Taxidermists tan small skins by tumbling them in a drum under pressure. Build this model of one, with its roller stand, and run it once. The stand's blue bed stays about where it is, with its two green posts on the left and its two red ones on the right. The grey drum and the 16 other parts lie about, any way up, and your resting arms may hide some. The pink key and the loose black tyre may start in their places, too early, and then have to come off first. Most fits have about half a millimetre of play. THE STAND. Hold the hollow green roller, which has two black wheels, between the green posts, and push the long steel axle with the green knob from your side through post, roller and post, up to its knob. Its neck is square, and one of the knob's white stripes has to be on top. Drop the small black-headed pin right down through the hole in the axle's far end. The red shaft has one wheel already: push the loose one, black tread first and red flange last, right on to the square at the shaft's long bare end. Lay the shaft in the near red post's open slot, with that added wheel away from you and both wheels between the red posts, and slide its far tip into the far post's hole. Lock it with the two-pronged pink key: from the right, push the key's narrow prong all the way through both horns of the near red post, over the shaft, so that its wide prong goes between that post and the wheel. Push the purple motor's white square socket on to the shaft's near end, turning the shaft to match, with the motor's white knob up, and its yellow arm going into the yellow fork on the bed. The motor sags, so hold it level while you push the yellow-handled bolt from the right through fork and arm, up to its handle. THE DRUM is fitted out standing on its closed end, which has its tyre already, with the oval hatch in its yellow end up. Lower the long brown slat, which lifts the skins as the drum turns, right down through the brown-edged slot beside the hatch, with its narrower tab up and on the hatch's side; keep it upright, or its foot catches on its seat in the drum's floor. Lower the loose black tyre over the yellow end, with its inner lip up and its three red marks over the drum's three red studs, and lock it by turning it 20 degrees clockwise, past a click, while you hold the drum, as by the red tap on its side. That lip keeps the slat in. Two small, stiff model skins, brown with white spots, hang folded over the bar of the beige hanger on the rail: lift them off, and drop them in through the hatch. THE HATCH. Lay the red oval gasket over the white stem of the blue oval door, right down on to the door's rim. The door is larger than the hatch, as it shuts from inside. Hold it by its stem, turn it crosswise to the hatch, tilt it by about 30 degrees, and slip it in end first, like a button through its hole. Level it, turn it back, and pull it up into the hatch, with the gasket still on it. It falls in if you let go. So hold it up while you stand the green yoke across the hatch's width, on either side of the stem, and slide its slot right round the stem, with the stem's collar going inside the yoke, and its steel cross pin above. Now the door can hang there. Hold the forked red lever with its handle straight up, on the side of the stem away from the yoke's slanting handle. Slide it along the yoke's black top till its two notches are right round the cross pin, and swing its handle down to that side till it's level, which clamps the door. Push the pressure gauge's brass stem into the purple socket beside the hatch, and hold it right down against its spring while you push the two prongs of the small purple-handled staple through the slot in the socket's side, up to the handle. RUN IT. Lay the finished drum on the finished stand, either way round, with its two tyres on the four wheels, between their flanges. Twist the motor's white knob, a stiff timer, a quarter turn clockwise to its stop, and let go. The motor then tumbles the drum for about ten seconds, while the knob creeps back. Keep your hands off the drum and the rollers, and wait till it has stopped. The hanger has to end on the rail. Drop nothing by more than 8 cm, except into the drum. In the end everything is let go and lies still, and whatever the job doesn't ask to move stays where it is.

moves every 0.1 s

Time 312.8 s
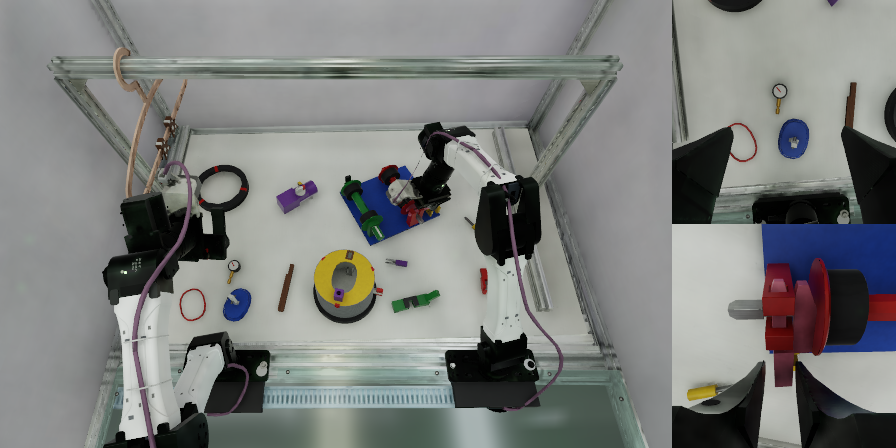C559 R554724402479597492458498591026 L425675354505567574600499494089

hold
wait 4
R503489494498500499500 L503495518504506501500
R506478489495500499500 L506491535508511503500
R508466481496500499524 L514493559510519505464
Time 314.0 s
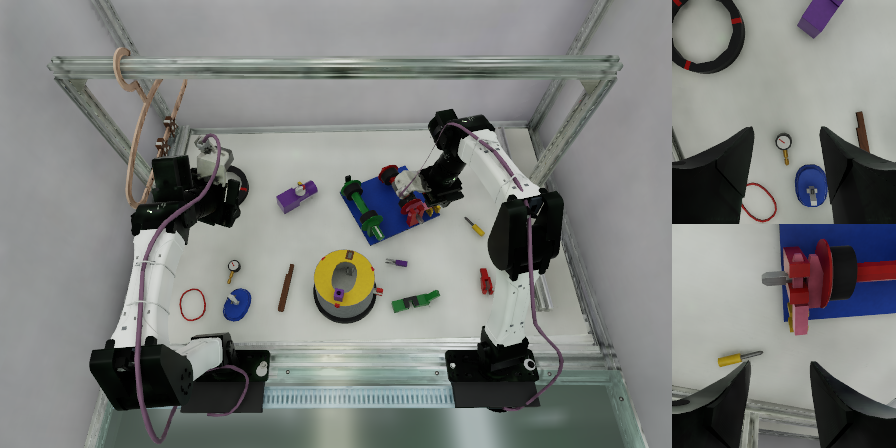C559 R557706395478598499465493593050 L432684381523568569593504464053

R532497451486545493500 L544512582517533507500
R535507457484557492500 L548517576518533505500
R535510460483563492500 L550524572517532505500
R530509462484566492500 L551531562515530504500
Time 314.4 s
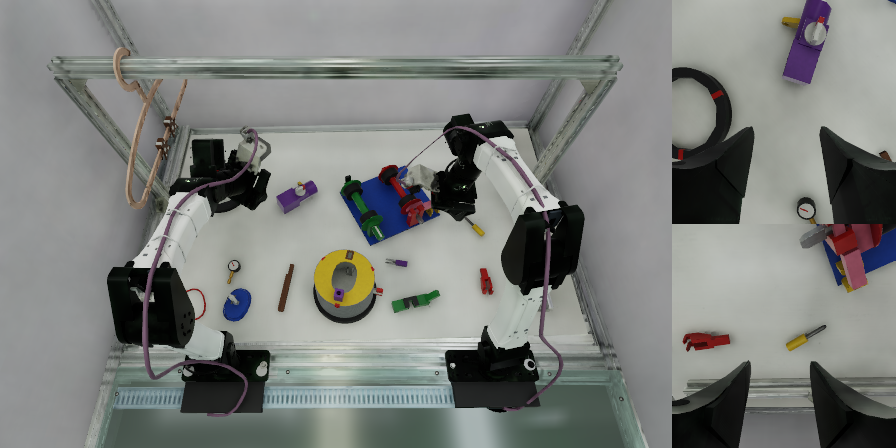C559 R566703384483598499513503599050 L445697401540566564578511439053

R526507464486567492500 L551534555514529503500
R521507466487567492500 L546531543513524502500
R518507468488568493500 L540528536511520501500
R516509472488568493500 L530523524507513500500
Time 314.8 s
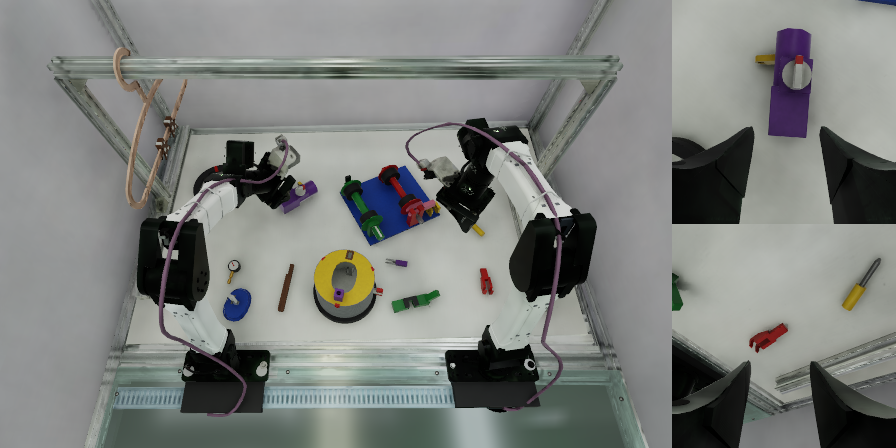C559 R572703376488599500568508573050 L457714412551566556563516424053

R514509475489568493500 L523521517503508499500
R511510479490568493500 L514510511503505499500
R509510481491568493500 L509500509503503499500
R508510485492568493500 L506492508504503498500
